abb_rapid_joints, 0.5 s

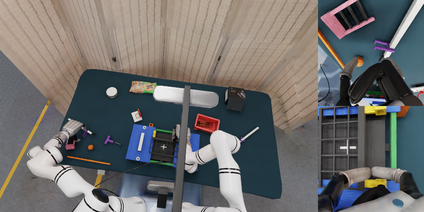R joints 94 -88 7 -107 23 73 -23, 397 -40 104, -7 38 -92, 99 -6 -10, 0, tips 15 98 107, 5 108 145, -8 77 94, -25 82 78, -43 75 77. L joints -35 -72 35 -46 82 63 -36, 363 512 65, -16 -40 -90, 98 -20 -8, 58, tips 23 87 128, 44 136 145, 34 76 79, 51 74 70, 61 80 51. Camera 14 26 1205, 46 3 -89, 10 -99 2
T_ROB_R: MoveAbsJ [93.8,-87.5,6.6,-106.6,22.7,72.7,-22.9], vmax, fine, tool0;
T_ROB_R: g_MoveTo 0.1;
T_ROB_R: Set_thumb [14.8,97.8,106.6];
T_ROB_R: Set_index [4.6,107.6,145.1];
T_ROB_R: Set_middle [-8.0,77.5,94.0];
T_ROB_R: Set_ring [-24.7,81.7,77.5];
T_ROB_R: Set_little [-43.1,75.4,77.0];
T_ROB_L: MoveAbsJ [-35.1,-72.3,35.1,-45.7,82.2,63.2,-35.9], vmax, fine, tool0;
T_ROB_L: g_MoveTo 57.6;
T_ROB_L: Set_thumb [23.4,87.3,127.8];
T_ROB_L: Set_index [44.1,135.6,144.6];
T_ROB_L: Set_middle [34.2,75.7,78.8];
T_ROB_L: Set_ring [51.0,74.5,69.9];
T_ROB_L: Set_little [60.8,80.4,51.2];

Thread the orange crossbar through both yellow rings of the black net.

T_ROB_R: g_MoveTo 0.0;
T_ROB_R: Set_index [4.6,107.4,145.0];
T_ROB_L: MoveAbsJ [-29.2,-70.3,35.1,-50.5,82.4,70.0,-30.8], vmax, fine, tool0;
T_ROB_L: g_MoveTo 21.5;
T_ROB_L: Set_thumb [17.9,95.7,114.8];
T_ROB_L: Set_index [44.0,114.1,140.2];
